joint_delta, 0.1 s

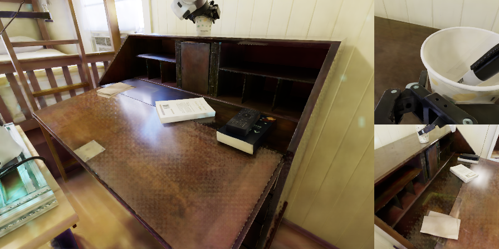R joints -28 22 19 -99 86 153 72, 803 -95 310, 83 37 -42, 41 -91 0, 79. Camera 71 -657 292, 65 59 -48, 67 -74 -1

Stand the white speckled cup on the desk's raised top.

R501500500500500500500505
